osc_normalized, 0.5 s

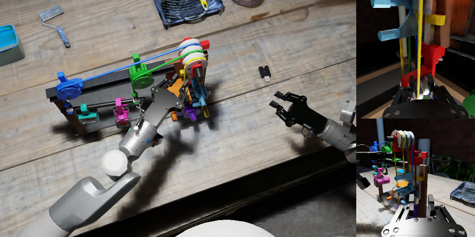R 396 -333 287, 73 66 17, 67 -74 0, 23. L 499 -95 342, 62 -78 2, 78 62 0, 23. Camera 119 34 1067, 37 -12 -92, -31 -95 0

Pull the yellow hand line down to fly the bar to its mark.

[0.000, 0.000, 0.000, 0.000, 0.000, 0.000, 0.31, 0.046, -0.058, -0.002, 0.000, 0.000, 0.000, 0.31]
